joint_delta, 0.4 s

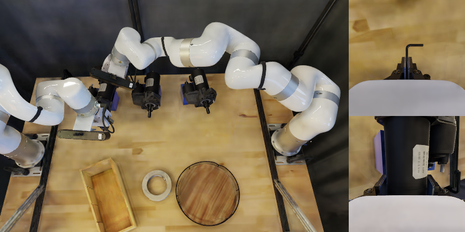R joints 154 -62 -176 128 19 42 -119, 281 215 98, -9 48 -87, 15 87 47, 63. L joints -8 -17 22 21 6 30 108, 75 214 92, -1 -8 -100, 15 99 -8, 3. Camera -324 -67 998, 43 -1 -90, -4 -100 -1

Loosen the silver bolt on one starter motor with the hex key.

R500500500500500500500458 L473641473671496724464497
